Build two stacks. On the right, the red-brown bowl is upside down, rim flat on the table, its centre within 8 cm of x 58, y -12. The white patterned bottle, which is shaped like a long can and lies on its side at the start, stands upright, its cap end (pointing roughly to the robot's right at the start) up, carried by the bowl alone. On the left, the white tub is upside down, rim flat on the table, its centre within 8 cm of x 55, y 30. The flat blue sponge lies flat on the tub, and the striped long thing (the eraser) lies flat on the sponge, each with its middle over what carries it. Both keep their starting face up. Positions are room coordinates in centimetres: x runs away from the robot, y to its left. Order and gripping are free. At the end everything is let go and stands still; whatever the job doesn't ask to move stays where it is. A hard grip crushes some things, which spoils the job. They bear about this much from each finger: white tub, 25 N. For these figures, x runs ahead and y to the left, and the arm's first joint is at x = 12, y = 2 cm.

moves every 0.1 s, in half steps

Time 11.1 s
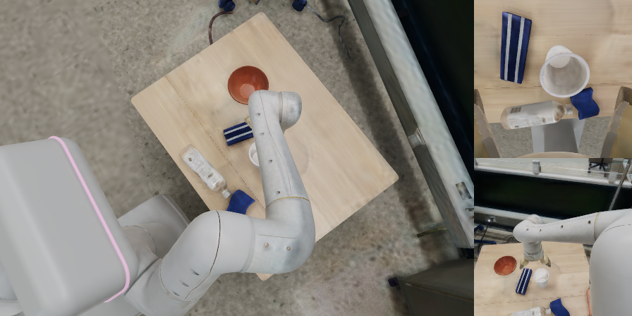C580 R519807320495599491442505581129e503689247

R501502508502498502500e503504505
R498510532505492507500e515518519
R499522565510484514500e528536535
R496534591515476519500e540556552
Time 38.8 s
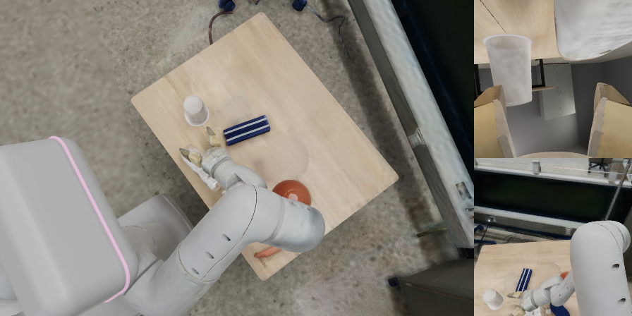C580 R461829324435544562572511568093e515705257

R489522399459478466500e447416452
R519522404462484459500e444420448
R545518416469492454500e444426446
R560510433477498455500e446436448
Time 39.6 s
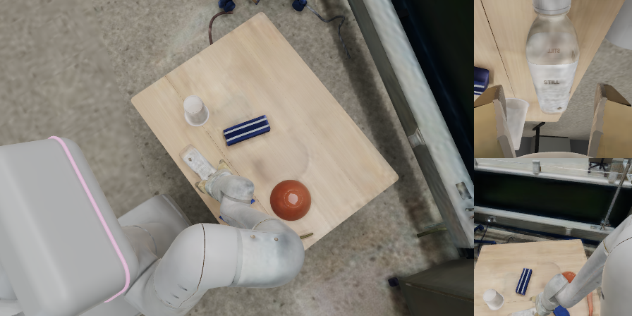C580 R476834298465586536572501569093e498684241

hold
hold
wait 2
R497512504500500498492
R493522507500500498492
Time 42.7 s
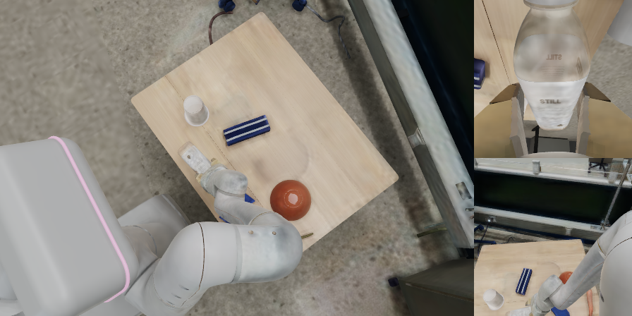C580 R472834302466587536572500570057e497684242

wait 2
R500500500500504502490e501502494
R498498500499512506490e502502490
R498494500496520511490e503502484
R500490502493532517490e501502482
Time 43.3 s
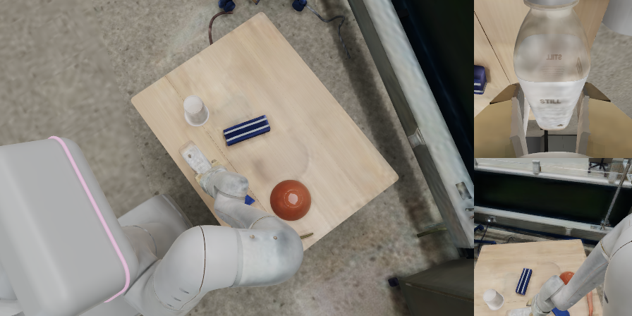C580 R472833301464586537579506561057e498684240

R501488504492540521490e502502476
R501484504491550527490e504502468
R501480506490560535490e502504466
R507476509491566539490e503504462
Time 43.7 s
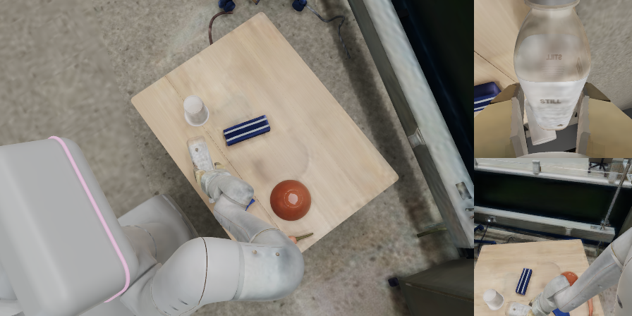C580 R472830302462580546592529525057e498685234

R512472512490572543490e501504458
R518468515489578549490e500504453
R525464521491582553490e499504449
R537462521492584556490e497506447
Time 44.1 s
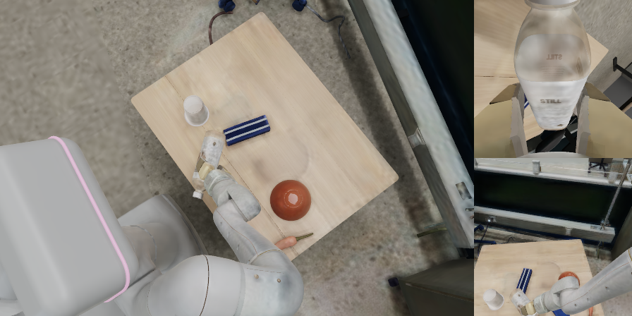C580 R476823306465571561574561471057e498685225

R547460520494586558490e493506444
R558458518496588560490e492506442
R569458514499590563490e490506441
R582458506503590563490e488506441
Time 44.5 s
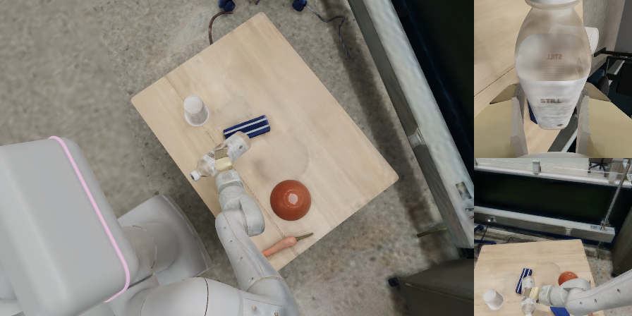C580 R489814309482560578509580440057e496686213

R590460497507590564490e486506443
R597462491509590565490e483506444
R599466479513586563490e481506444
R601470469516584560490e481506446
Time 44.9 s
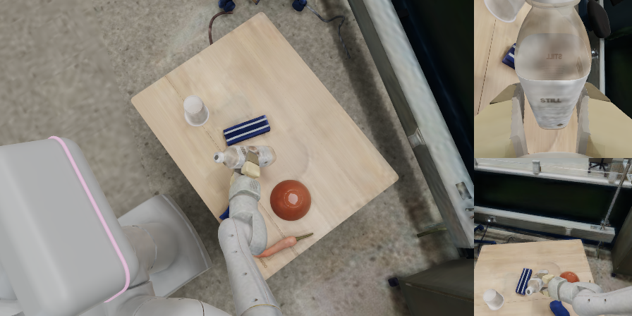C580 R509807307509552585438570464057e492687202

R601476457518582560490e478506450
R598478450521578556490e478506452
R593484443522574550490e478506453
R584486437523568545490e477506457
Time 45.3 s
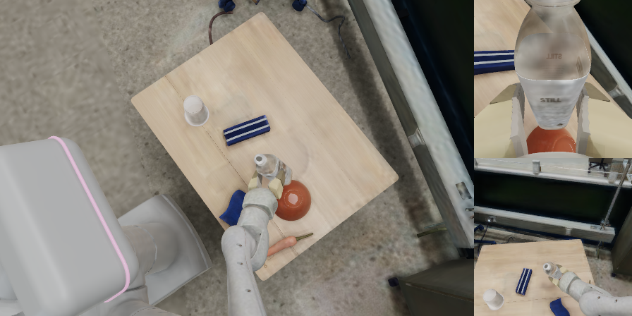C580 R529803296537549579410539517056e488688193

R574490436523562541490e478504462
R564494436522556536490e480504466
R553498442519550532490e480504472
R543498449518542525490e484502477
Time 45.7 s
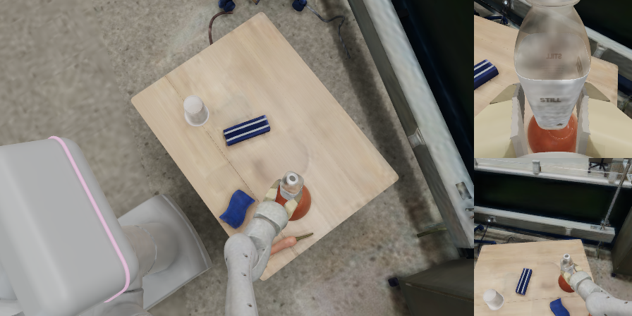C580 R541803283554549569418512556056e484688187

R532498459515532519490e487502481
R522500467510524514490e491502484
R513498482507514509490e493502491
R507498495504506503490e499502496
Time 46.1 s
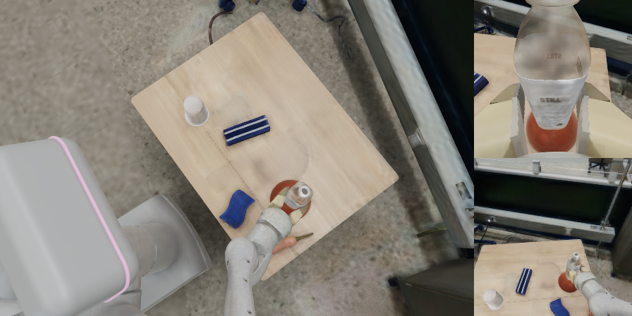C580 R545803277559550563426501568056e482688185

hold
hold
hold
hold
R499510504
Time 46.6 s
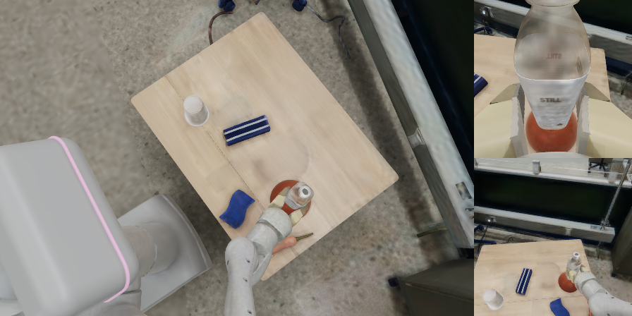C580 R545803277559550563427501568056e483689184

R501522504502500502490
R499526504
R500514502502500500530
R500504500502500500530
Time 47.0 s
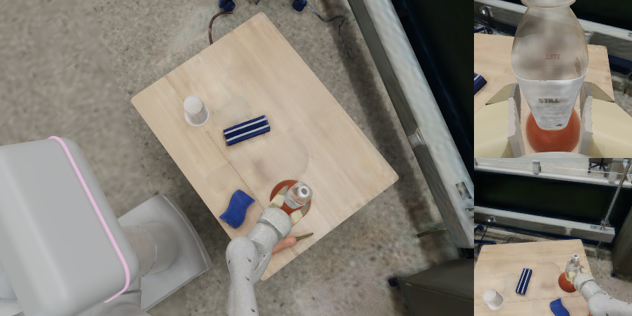C580 R545806278559550564427500568073e486692184

R500502500500498500521
hold
hold
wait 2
R481480480
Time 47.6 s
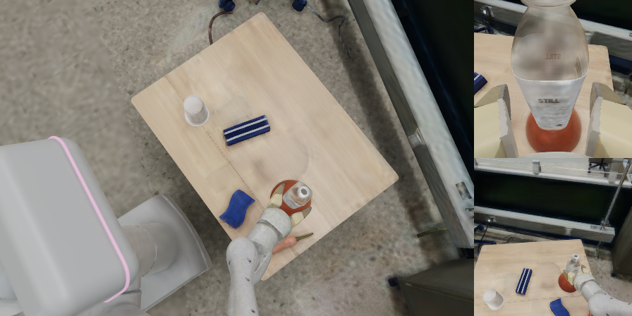C580 R545806277558550564426499568085e484691183

R462462461
R458448448
R460446450
R477466470
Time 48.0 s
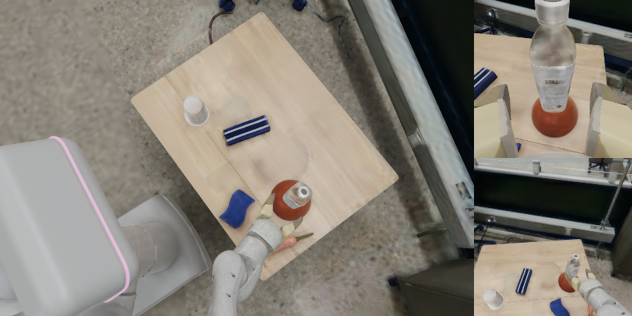C580 R537797269558550564426499568085e469684179

R494488487
hold
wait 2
R496504501e502500502
R491516505495500503500e509500508
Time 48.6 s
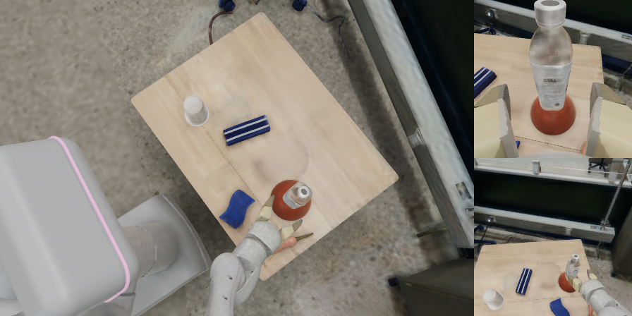C580 R536797268559550563426500568085e467683179

R486532510491498507500e520502514
R477546514486494510500e531504522
R469562515483492513500e542504528
R463570516479490515500e549506535
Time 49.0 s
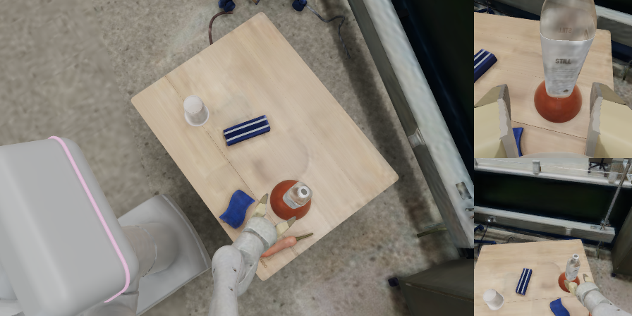C580 R532807270552561559424502565085e473684183

R455578516475488516500e552506541
R447580515475486518500e555506548
R439582510472484520500e554508552
R434578505470482519500e551508556
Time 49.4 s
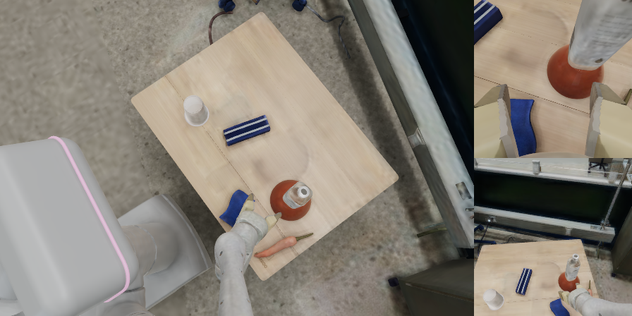C580 R521823272538578550418504557085e483685192

R431572502472482520500e549506559
R431566498472480520500e546508561
R434560493475480518500e543508558
R441550492477484516500e535508555
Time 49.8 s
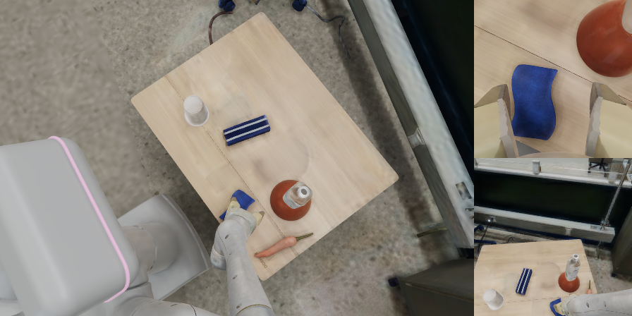C580 R508836271521590538411503545085e492687203

R445540488480484513500e530506550
R455530492484486511500e523504543
R467522490486490508500e517504533
R481514495493494505500e511502520
